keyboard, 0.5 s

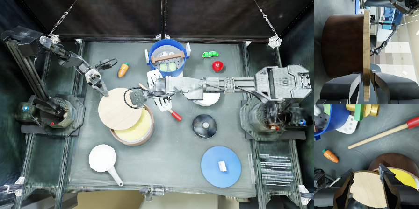R -10 759 280, -25 94 23, 34 30 -89, 44. L -227 824 290, 69 6 -72, 4 -100 -5, 9. Camera 924, 0 96 29, 100 0 0

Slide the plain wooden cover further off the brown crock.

R> d21 r3 w57 k5 e2 j1 L> f2 x9
